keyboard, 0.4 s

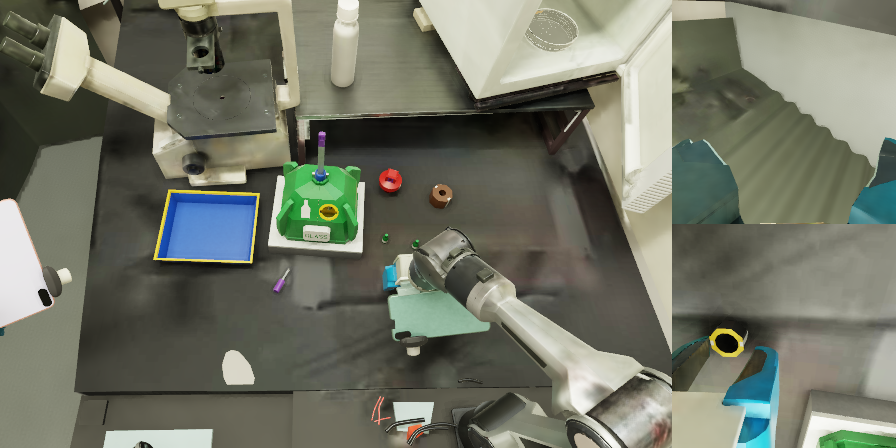R 174 816 292, -1 98 17, -100 0 -7, 40. L -497 677 242, -36 82 44, 22 54 -81, 25. Camera 846, 4 89 46, 100 -5 0

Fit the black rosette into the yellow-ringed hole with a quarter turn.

R> a1 x1
